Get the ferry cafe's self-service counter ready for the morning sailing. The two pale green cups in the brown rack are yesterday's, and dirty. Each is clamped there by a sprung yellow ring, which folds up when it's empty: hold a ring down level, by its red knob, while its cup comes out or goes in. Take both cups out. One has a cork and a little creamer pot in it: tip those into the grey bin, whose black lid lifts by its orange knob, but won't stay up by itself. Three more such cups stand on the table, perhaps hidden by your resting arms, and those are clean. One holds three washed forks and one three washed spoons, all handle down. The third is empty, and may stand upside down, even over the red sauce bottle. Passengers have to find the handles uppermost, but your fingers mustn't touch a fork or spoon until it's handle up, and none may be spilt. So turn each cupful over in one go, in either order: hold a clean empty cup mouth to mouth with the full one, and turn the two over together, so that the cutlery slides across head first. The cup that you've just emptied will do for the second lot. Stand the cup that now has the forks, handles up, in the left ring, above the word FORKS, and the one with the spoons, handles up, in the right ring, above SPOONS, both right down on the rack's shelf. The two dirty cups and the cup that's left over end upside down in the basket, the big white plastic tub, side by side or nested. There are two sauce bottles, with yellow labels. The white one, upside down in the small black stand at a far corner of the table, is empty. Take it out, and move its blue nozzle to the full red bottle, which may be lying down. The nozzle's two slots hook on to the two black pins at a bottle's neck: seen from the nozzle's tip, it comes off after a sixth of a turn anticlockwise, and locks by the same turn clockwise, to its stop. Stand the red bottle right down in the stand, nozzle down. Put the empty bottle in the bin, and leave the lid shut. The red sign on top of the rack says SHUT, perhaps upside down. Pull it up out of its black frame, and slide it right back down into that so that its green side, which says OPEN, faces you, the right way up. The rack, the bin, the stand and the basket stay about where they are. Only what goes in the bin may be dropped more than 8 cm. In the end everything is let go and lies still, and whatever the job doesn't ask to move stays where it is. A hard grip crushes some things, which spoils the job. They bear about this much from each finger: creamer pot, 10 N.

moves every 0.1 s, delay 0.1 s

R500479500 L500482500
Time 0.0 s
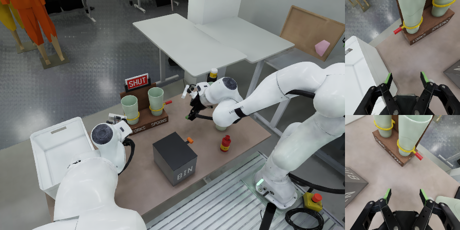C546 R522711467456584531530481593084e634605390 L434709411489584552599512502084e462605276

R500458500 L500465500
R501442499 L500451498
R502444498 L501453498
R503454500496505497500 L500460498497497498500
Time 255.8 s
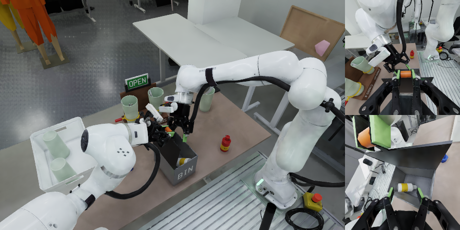C546 R507697405488571431426540554077e615607402 L499666396571548551558500419031e423622251

R500501500500500500506
hold
hold
hold
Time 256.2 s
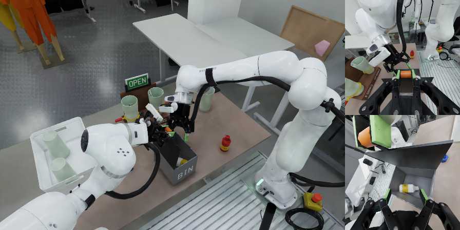C546 R507698405488571431426541554083e615607402 L499666396571548551558500419031e423622251

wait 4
R502489510
R503478521
R508473529496504501500
R510476529493507503500
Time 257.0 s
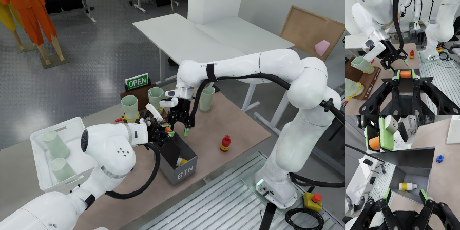C546 R508690413485570430427541555083e617607403 L499666396571548551558500419031e423622251

R514489527493509506500
R516495526494509507500
R519503524494509507500
R519506524495509507500
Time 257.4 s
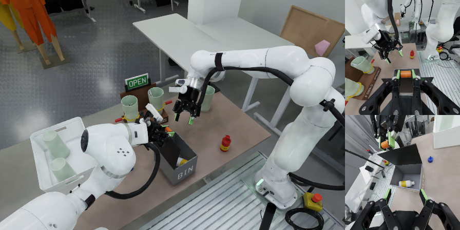C546 R514688425469560426432540561083e622606403 L499666396571548551558500419031e423622251

R520510522495510507500
R520511521496510507500
R520512521497510508500
R519513521497510508500
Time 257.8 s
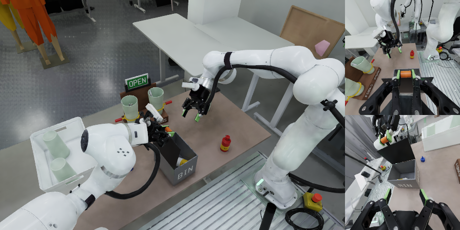C546 R522693435452552429437537569083e626606403 L499666396571548551558500419031e423622251

R520513520498510508500
R520513520498509507500
R519512520499509507500
R519513521499510507500
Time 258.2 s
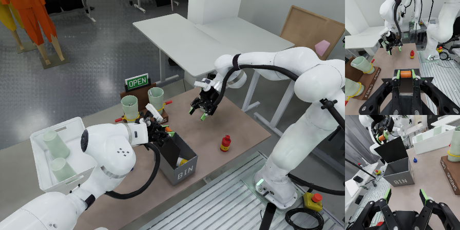C546 R530698444437544435444532576083e629606404 L499666396571548551558500419031e423622251

R520514522499510507500
R520513521500510507500
R519513522500510507500
R519513521501510507500
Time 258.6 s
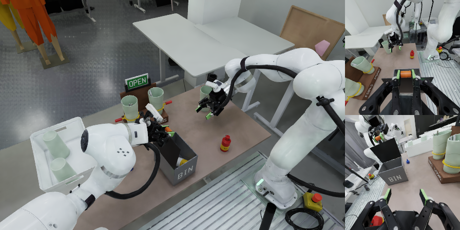C546 R539704454424536446454527584083e630606406 L499666396571548551558500419031e423622251

R519513522501509506500
R519512522501509506500
R519511523502510506500
R520511523502510506500
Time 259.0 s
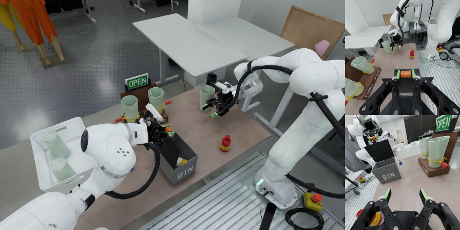C546 R546709463415531458463522590083e630606409 L499666396571548551558500419031e423622251

R519510523502510506500
R519511523502509506500
R519511523503509505500
R518510524503509505500
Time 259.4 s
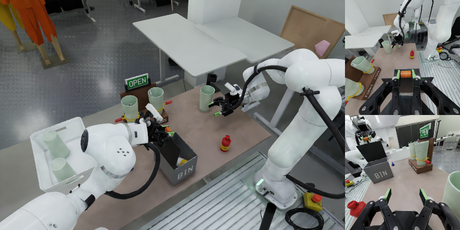C546 R556715475407525474477516596083e629608415 L499666396571548551558500419031e423622251

R517509525503510505500
R518510525503510504500
R517510526503509504500
R516508526503509504500
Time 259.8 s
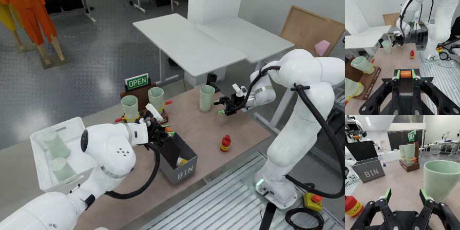C546 R562718484403521488490511599083e627609420 L499666396571548551558500419031e423622251

R514510528503509503500
R513509528504509503500
R506504517502505502500
R503504515501504502500
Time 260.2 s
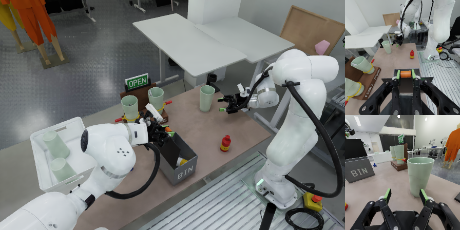C546 R569723496402517502503506600083e624613428 L499666396571548551558500419031e423622251

R501504517502505502500
R502506520502506502500
R500504510502503501500
R495500507502502501500
